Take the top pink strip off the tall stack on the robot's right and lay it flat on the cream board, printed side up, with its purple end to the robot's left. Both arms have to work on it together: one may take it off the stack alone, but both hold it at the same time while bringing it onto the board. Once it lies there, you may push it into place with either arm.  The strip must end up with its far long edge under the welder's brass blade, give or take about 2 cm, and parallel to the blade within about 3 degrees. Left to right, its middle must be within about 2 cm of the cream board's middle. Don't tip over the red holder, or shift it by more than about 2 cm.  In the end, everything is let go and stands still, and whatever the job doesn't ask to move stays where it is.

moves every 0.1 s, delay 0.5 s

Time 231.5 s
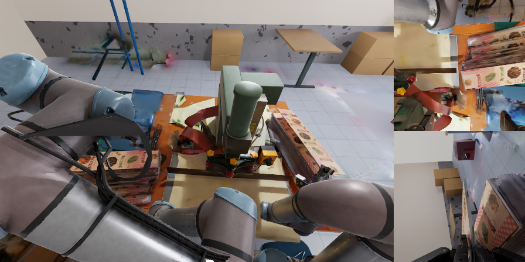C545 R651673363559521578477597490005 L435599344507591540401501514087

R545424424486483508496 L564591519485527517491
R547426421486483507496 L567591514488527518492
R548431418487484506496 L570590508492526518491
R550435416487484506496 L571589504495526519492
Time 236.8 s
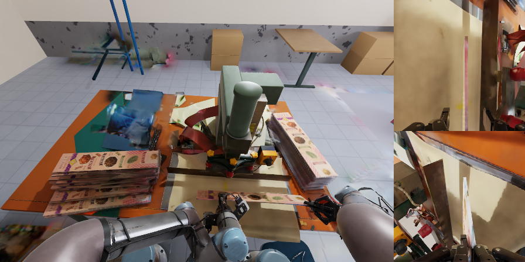C545 R623700329427548549493567426005 L523700333501572570503430572047

L499503502500500500493
L499502501500500500495
L499502500500500501495
L499501500500500501495
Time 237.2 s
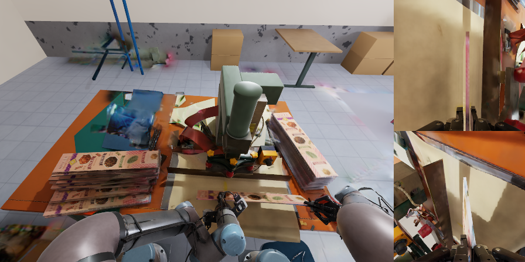C545 R623700329427548549493567426005 L523703336501572570503430572010

hold
hold
hold
hold
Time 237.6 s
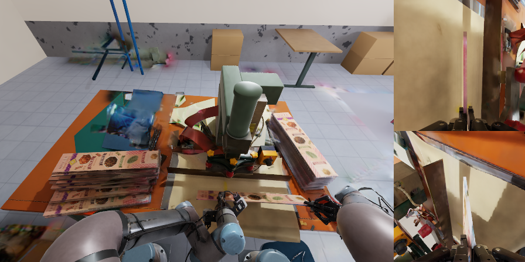C545 R623700329427548549493567426005 L523704337502572570503430572005

R493505503502500501496 L492504503501500500495
R485511507503500501496 L484508507503500501495
R473519512505500501496 L473514512505500501495
R464526516507500501496 L464519517507500501495
R454534523509500502496 L454525525509500502495
R447541530510500502496 L447530531510500502495
R450541536509500502496 L450531537510500502495
R455540540508500502496 L455530541508500501495
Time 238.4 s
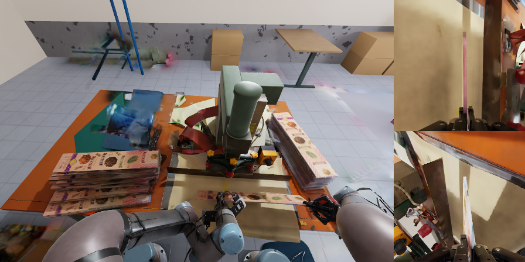C545 R622701329427547550493567426005 L521705338501571570503430571005

R466532540506500502496 L466525541506500501495
R476526539504500501496 L477521540504500500495
R485519532 L485515533
R491514526 L491511527
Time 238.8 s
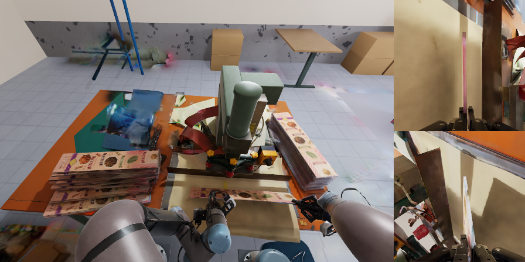C545 R612709335427543553492572431005 L511711344500566575504425566005

R495509517 L496507518
R497507510 L498505510
R498506504499500501514 L499505505500500500514
R499505501499500501513 L500504502500500501513
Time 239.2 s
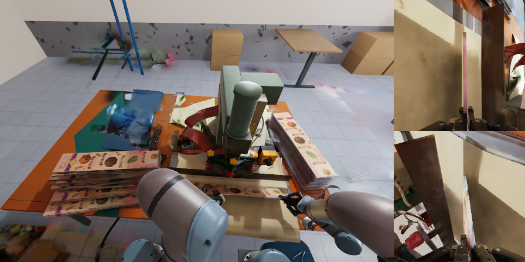C545 R603718345426539555491576436005 L502718354500562578505422562005

R499508498499500501523 L500508498500500501523
R499512495499500500523 L500512496500500501523
R499516493500500500523 L500516493500500500518
R499520491500500500511 L501519492500500499512
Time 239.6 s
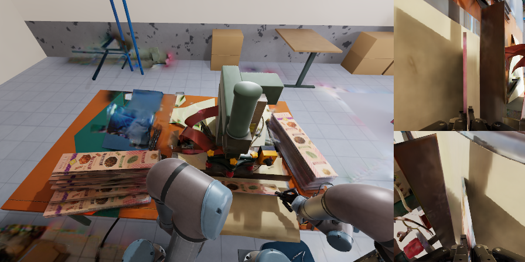C545 R602719349426538556491577436006 L501720358500561579505421561005

R499521491500500500508 L500520492500500499505
R499520492 L501518492
R499515494 L501513495
R499510496 L501508496
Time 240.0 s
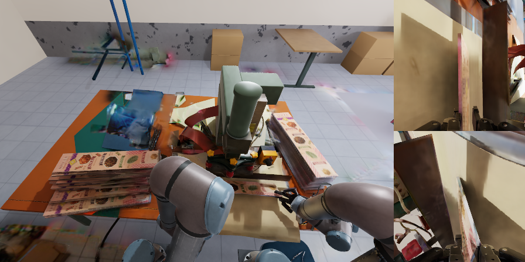C545 R602721349426538556491576436021 L501722358499562579505421561021

R499506498 L501504498
R500504499 L501502499
R500502499
hold
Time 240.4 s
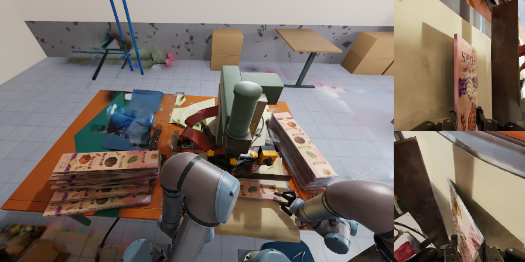C545 R602725347426538556491576436031 L500726356499562579505421562029

hold
hold
hold
R500499497 L500500497
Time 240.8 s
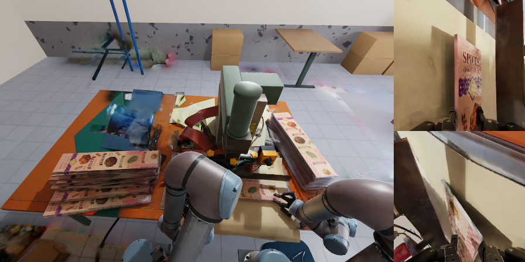C545 R601727347426538556491576436030 L500728356499562579505421562029

R500499494 L500500493
R499498487 L499499487
R498498482 L498499482
R500493477500500500510 L500493477500500501510
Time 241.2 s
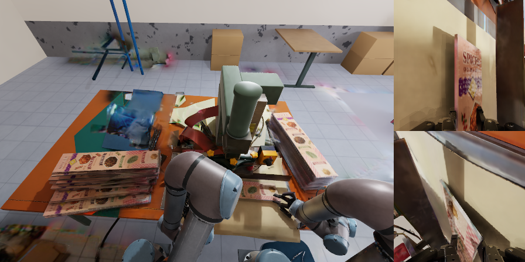C545 R601727346426538556491576436030 L501728355499562579505421561029

R502488474500500500510 L501488474500500501510
R508474476500500500530 L507475476500500500530
R513462479500500500530 L512463479500500500530
R516457485500500500540 L515457485500500500538
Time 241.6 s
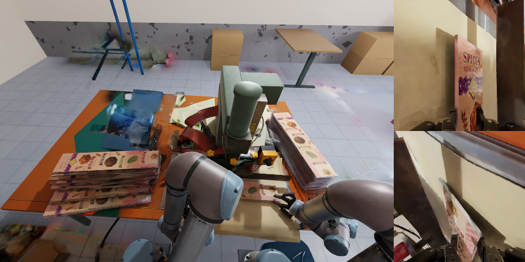C545 R601727345426538556491576436030 L501728354500561579505421561029

R517454491500500500535 L516455490500500500535
R513465495501500500528 L513465494500500500524
R509476497501500499515 L508476497500500500515
R506486499501500499510 L504486498500500500505
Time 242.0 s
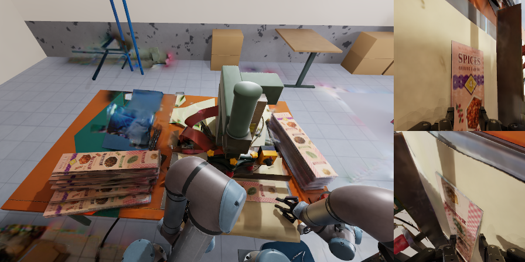C545 R602725339426538556491576436037 L501725348500562579505421561038

R503493500 L502492499
R502496500 L501496500
R501498500 L500498500
hold
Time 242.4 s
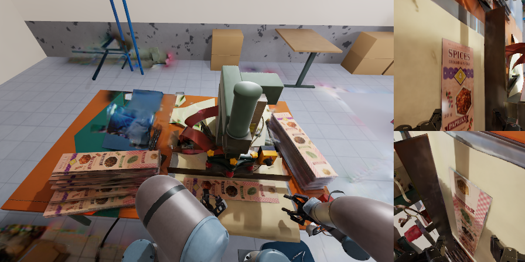C545 R605715336426538556491576436070 L505716345500562579505421562072

hold
hold
hold
hold
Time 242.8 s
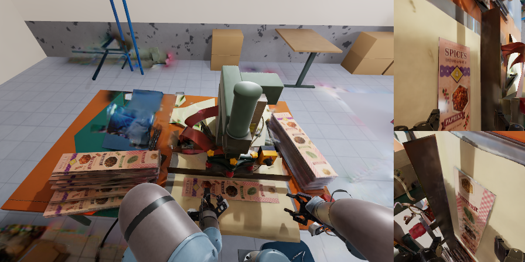C545 R606712336426538556491576436075 L506713345500562579505422562075

hold
hold
hold
hold
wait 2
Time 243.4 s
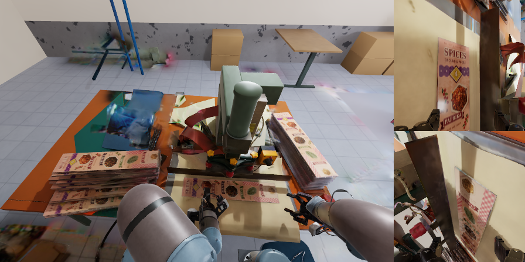C545 R606712336426538556491577436076 L506713345500562579505421561075

hold
hold
hold
hold
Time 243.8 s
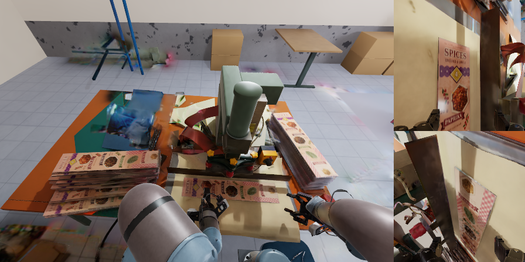C545 R606712336426538556491576436076 L506713345500562579505421562075

done
